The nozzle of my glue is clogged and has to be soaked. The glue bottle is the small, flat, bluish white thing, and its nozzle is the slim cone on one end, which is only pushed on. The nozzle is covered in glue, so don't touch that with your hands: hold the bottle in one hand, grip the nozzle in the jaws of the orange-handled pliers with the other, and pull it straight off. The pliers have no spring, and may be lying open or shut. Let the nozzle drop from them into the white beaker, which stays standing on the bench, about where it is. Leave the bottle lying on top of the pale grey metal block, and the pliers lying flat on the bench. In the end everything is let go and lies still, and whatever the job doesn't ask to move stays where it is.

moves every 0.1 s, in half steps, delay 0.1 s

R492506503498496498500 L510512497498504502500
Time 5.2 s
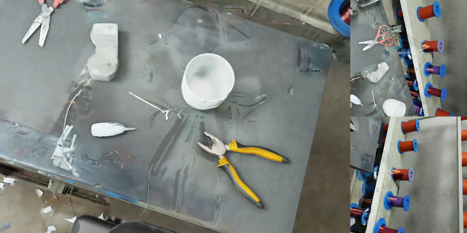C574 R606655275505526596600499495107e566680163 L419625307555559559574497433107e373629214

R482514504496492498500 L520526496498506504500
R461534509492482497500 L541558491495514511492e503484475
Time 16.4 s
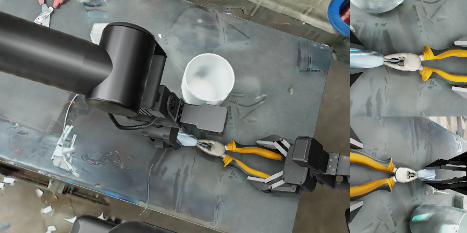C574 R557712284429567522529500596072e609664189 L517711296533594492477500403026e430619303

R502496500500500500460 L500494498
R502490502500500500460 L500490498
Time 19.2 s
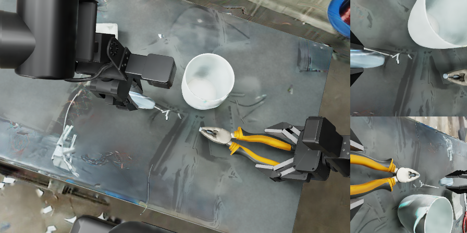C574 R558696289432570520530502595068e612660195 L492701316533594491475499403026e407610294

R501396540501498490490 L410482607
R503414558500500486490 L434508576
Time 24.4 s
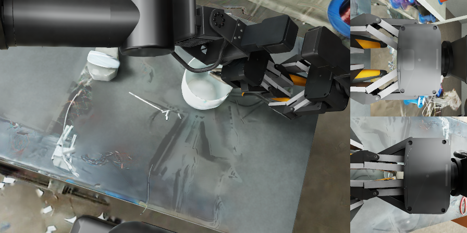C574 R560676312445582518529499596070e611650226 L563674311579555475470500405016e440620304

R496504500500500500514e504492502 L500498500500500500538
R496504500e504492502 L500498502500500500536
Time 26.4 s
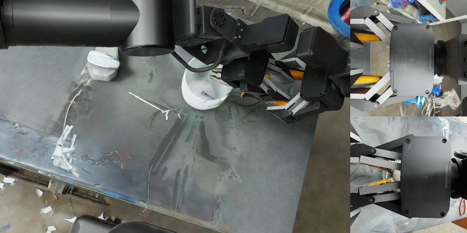C574 R558677313445582517528499596086e611649226 L563674311579555475470500405028e440620304

R504492502502502500460 L498494502
R504492502502500500460 L500494502
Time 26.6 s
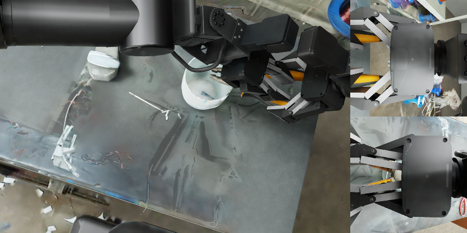C574 R558676313445581517528499596084e611649226 L563673310579555475470500405027e440620304

R502492502500500500460 L500494502500500500505
R502494500500500498460 L498494502500500500505
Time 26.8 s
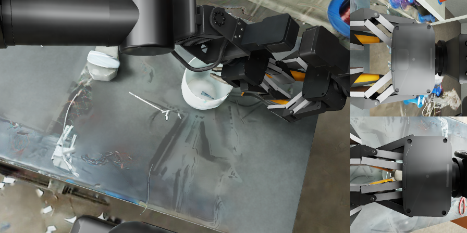C574 R559675313445581517528499596082e611649226 L563673311580555475470500405026e440620304

R502494500500500500460 L498494502
R500494500500500500460 L498494500
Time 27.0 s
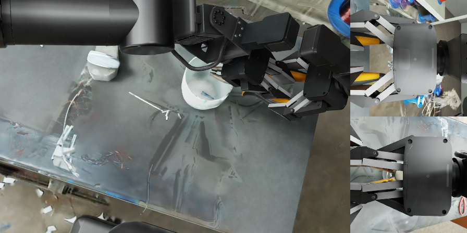C574 R559675313445582517529499596078e612649226 L563673311579555475470500405023e440620304

R500494500502500500460 L500494502500500500505
R500496502502500500460 L500496502500500500505
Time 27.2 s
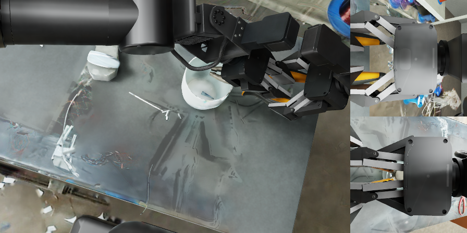C574 R559674312445582517529499596077e612648226 L563672311579555475470500405022e439619304

R500498502500500500460 L500498502500500500506
R500500500500500500460 L500498500500500500508
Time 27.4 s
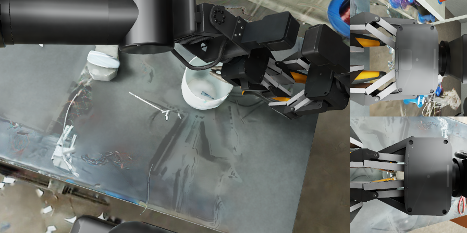C574 R559674313445581518529499596074e612648226 L563672311579555475470500405019e439619304

R498500500500500500460 L500498500500500500508
R498500500500500500460 L500498500500500500508
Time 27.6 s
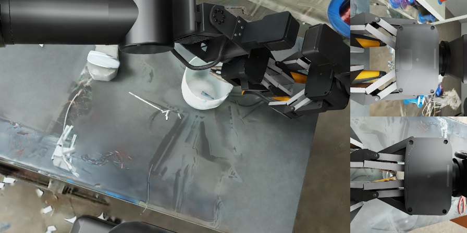C574 R559674313445581518529499596073e612648226 L563672311579555475470500405019e439619304

R500498500 L500496500500500500505
R500496500 L500494500500500500505
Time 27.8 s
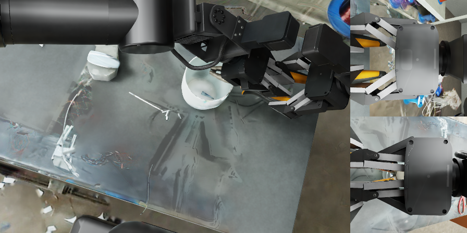C574 R559674313445581518529499596073e612648226 L563672311579555475470500405019e439619304

R500494500 L502494500500500500506
R500494500500500500460 L502492500500500500507
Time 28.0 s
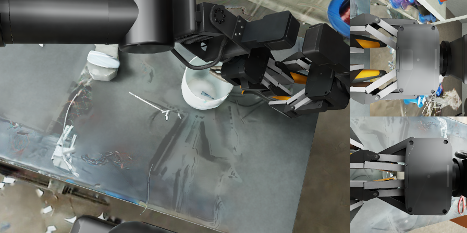C574 R559674313445581518529499596071e612648226 L563672311579556475470500405017e439619304

R500496500500500500460 L500494500500500498491
R500498500500500500460 L498494500500500498491
